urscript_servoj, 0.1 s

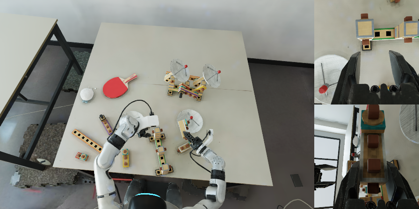R joints -36 -46 12 35 112 52 11, 389 -154 127, 71 68 -21, 2 -32 -95, 31. L joints -103 37 -86 42 -53 40 -67, 371 37 180, 11 -50 -86, -97 -26 3, 41. Camera 65 -12 1050, 47 2 -88, 6 -100 1
servoj([-0.6222, -0.8097, 0.2125, 0.6107, 1.9483, 0.9009, 0.1934]) # right
rq_move(160) # right
servoj([-1.7949, 0.6454, -1.5068, 0.7329, -0.9240, 0.7032, -1.1693]) # left
rq_move(131) # left

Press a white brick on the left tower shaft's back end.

servoj([-0.6721, -0.6849, 0.1620, 0.6783, 1.9622, 0.8916, 0.1658]) # right
rq_move(255) # right
servoj([-1.7744, 0.6266, -1.5160, 0.7872, -0.9042, 0.6763, -1.1603]) # left
rq_move(128) # left
